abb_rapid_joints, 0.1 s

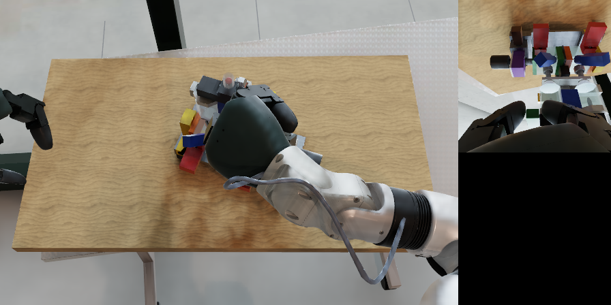R joints -66 -41 54 -31 -71 10 47, 310 -14 266, 57 -21 -79, 36 93 1, 17, tips -25 66 123, -23 90 120, -53 37 50. L joints -66 93 -70 23 -38 -17 -37, 281 262 248, -34 -59 -74, 92 -36 -13, 45, tips 21 53 121, 23 106 118, 49 35 47. Camera 1 3 803, 46 3 -89, 1 -100 -3
T_ROB_R: MoveAbsJ [-65.6,-41.4,54.4,-31.0,-70.6,9.8,46.7], vmax, fine, tool0;
T_ROB_R: g_MoveTo 17.4;
T_ROB_R: Set_thumb [-25.3,65.5,122.5];
T_ROB_R: Set_index [-22.8,90.0,119.7];
T_ROB_R: Set_middle [-52.5,37.0,50.2];
T_ROB_L: MoveAbsJ [-66.2,92.6,-70.2,22.9,-37.6,-17.2,-37.4], vmax, fine, tool0;
T_ROB_L: g_MoveTo 45.0;
T_ROB_L: Set_thumb [21.0,53.0,120.7];
T_ROB_L: Set_index [22.8,105.6,118.1];
T_ROB_L: Set_middle [49.1,34.7,46.5];

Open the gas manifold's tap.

T_ROB_R: MoveAbsJ [-66.2,-40.6,54.0,-33.7,-70.8,10.6,50.3], vmax, fine, tool0;
T_ROB_R: g_MoveTo 30.0;
T_ROB_R: Set_thumb [-25.7,63.0,123.2];
T_ROB_R: Set_index [-23.2,91.3,120.1];
T_ROB_L: g_MoveTo 51.1;
T_ROB_L: Set_thumb [20.8,53.7,120.7];
T_ROB_L: Set_middle [49.1,34.7,46.4];
